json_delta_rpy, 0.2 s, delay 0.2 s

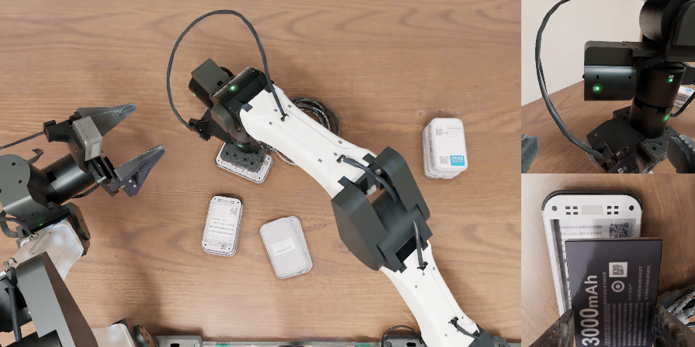R 357 67 50, 7 -4 -100, 91 -40 9, 47. L 322 227 226, 57 -82 0, -82 -57 2, 75. Camera 26 38 890, 33 2 -95, 0 -100 -2

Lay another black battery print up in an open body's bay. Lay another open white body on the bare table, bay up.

{"right": {"position": {"x": -2.4, "y": 3.6, "z": -6.9}, "rotation": {"roll": -0.1, "pitch": 0.5, "yaw": -0.5}, "grip": 0.42}, "left": {"grip": 0.79}}
